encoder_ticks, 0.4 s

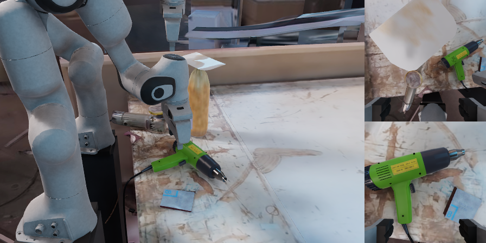R joints 16 -7 21 -159 6 153 62, 312 -4 161, 1 1 -100, 25 -97 -1, 78. L joints 2 -45 3 -149 3 103 49, 310 266 404, -2 3 -100, -2 -100 -3, 78. Camera 283 -1026 781, 4 88 -48, 100 -5 0
2234,1967,2284,237,2112,3786,2759,78,2075,1539,2080,353,2088,3220,2610,78

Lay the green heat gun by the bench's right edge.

2249,2088,2309,295,2017,3836,2858,78,2075,1539,2080,353,2088,3220,2610,78
